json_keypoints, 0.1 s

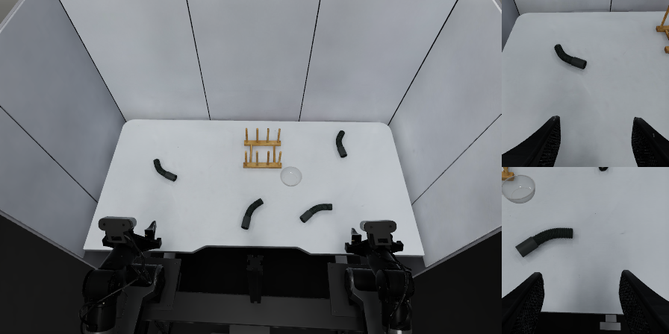R 118 -308 222, 78 3 -63, 5 -100 1, 54. L 113 305 266, 83 -3 -55, -3 -100 1, 54. Camera -196 -11 1059, 53 3 -85, 2 -100 -2
{"right": {"points": [24.2, -312.2, 297.5, 115.9, -271.3, 222.0, 119.5, -345.7, 222.8]}, "left": {"points": [12.5, 308.9, 332.0, 111.4, 268.4, 266.0, 113.7, 342.3, 265.5]}}

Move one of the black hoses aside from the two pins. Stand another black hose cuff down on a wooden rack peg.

{"right": {"points": [98.5, -316.0, 301.7, 179.2, -279.7, 214.1, 183.6, -345.7, 215.8]}, "left": {"points": [79.3, 310.2, 329.4, 169.6, 279.4, 249.5, 160.6, 344.4, 241.5]}}
